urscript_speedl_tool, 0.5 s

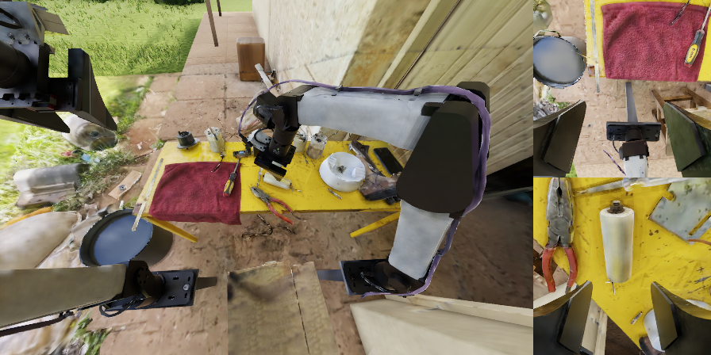R 60 425 308, -16 98 8, 38 -1 93, 67. L -344 191 243, -2 88 48, 100 -1 7, 87. Camera 515, 2 84 55, 100 -2 0

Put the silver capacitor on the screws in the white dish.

speedl(in_tool([-0.007, -0.004, 0.056, 0.00, 0.00, -0.01]), a=5) # right
rq_move(61) # right
speedl(in_tool([0.000, 0.000, 0.000, 0.00, 0.00, 0.00]), a=5) # left
rq_move(0) # left
